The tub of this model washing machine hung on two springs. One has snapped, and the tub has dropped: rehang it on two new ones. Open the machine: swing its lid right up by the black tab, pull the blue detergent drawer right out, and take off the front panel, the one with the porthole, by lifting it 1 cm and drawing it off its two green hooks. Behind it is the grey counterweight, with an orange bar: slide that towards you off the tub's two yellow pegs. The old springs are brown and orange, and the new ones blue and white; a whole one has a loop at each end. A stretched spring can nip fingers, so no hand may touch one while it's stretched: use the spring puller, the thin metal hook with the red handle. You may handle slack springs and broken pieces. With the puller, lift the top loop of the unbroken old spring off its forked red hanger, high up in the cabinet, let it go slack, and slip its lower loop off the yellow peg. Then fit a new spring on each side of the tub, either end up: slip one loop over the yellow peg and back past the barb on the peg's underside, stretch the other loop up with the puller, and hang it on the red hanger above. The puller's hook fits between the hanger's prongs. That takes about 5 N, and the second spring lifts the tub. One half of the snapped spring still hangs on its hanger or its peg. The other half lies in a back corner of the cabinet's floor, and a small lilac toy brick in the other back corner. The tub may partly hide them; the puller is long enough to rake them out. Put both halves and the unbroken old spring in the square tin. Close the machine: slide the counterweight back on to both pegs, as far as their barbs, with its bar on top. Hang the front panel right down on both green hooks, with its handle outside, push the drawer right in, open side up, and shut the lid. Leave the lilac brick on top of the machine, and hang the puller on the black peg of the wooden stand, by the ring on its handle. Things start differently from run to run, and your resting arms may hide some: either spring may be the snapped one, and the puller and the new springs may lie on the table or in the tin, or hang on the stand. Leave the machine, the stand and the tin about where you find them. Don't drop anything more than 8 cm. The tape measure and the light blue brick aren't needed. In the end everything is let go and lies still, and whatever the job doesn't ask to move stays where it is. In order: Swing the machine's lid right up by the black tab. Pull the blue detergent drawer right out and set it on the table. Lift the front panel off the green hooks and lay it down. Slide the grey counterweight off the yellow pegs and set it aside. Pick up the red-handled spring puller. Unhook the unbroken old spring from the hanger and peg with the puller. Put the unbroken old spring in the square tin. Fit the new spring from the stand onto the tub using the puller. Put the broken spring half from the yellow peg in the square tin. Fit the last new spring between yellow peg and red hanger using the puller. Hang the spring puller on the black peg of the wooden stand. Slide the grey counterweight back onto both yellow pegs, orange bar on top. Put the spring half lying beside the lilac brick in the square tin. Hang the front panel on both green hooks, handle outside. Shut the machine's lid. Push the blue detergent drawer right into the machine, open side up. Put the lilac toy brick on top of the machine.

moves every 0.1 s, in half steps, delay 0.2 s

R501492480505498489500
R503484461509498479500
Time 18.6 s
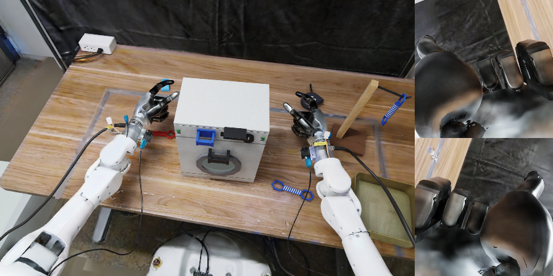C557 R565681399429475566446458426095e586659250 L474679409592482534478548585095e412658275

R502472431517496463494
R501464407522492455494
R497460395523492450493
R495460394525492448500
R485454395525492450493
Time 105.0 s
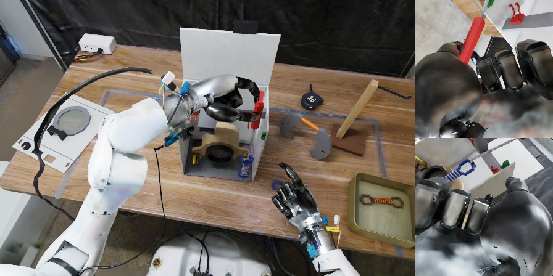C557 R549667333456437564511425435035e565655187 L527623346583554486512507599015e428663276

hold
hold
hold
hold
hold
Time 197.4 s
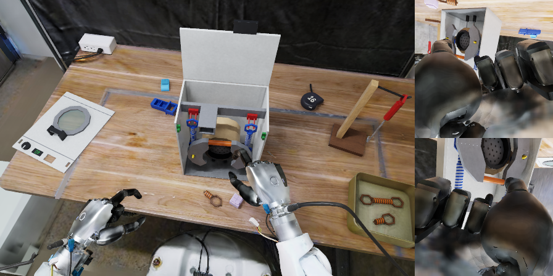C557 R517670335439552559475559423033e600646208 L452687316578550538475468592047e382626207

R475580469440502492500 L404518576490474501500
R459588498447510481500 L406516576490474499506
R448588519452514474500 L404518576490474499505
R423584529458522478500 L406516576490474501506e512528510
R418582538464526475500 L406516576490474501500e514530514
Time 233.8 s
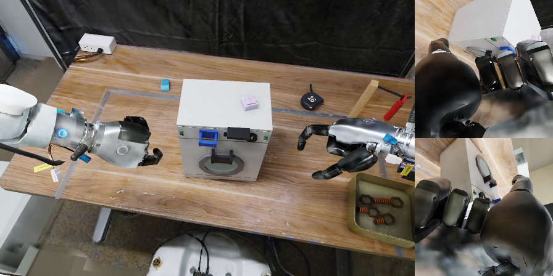C557 R555636322436575484525501403057e616629220 L461646337510577564599498487056e370609265

hold
hold
hold
hold
hold
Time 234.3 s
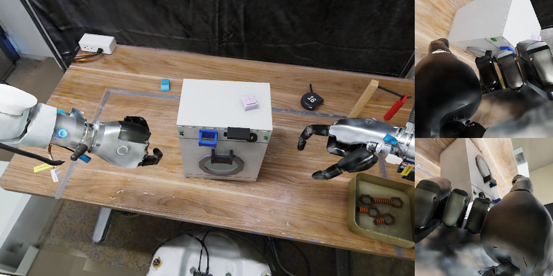C557 R555636322436575484525501403057e616629220 L461646337510577564599498487056e370609265

hold
hold
hold
hold
hold
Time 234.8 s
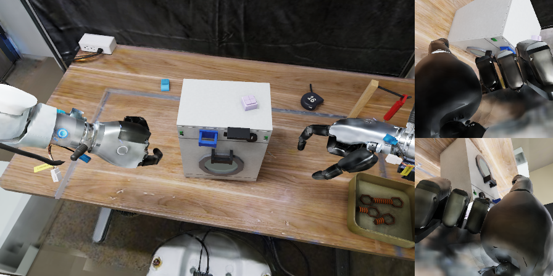C557 R555636322436575484525501403057e616629220 L461646337510577564599498487056e370609265

done
